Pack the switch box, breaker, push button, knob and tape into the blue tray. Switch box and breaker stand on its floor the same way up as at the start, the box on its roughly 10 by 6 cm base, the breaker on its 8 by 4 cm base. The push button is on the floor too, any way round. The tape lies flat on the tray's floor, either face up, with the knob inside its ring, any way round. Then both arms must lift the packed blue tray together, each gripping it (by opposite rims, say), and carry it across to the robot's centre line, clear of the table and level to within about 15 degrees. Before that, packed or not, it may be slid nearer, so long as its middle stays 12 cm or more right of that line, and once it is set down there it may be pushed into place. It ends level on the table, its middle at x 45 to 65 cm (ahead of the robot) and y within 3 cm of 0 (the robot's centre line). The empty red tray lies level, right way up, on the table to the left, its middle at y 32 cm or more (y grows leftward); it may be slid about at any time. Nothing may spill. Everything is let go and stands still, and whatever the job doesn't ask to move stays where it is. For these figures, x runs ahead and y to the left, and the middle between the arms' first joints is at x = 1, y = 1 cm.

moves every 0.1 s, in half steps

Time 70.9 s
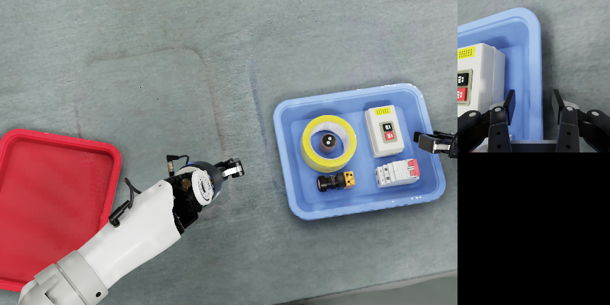C575 R605790335460580545591538514048e618699267 L502777316526586543408536484041e444713247

hold
hold
R500500500500498500460
R500500500500498500460
R500500500500500498466
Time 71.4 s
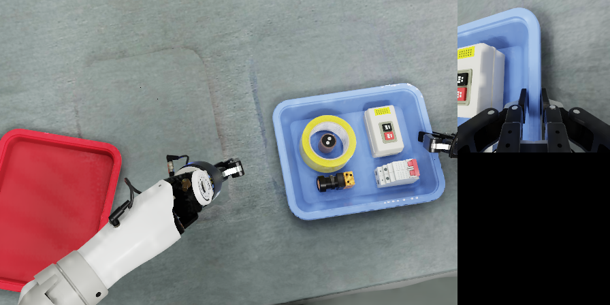C575 R605790335459580544591538514020e618699267 L502777316526586543408536484041e444713247

R500500500500500500481
R502500498500500500481
R502500498500500498481
R494496499
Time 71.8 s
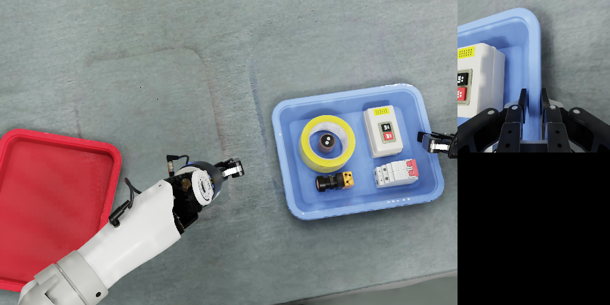C575 R605790335460580544591538514020e618698267 L502777316526586543408536484041e444713247

R484494499
R468494498
R458494498
R447494498
